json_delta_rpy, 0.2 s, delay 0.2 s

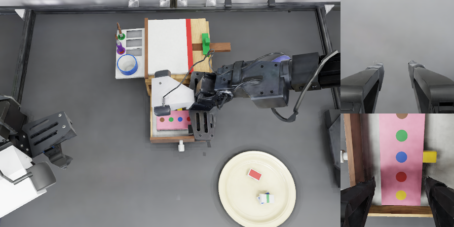R 73 -37 49, 0 24 -97, 100 0 0, 54. L -65 211 207, -29 -17 -94, -50 87 0, 27. Camera -116 8 679, 30 1 -95, -1 -100 -1

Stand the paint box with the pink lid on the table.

{"right": {"position": {"x": 1.1, "y": 5.3, "z": 0.0}, "rotation": {"roll": 1.2, "pitch": -0.3, "yaw": -0.4}, "grip": 0.88}}
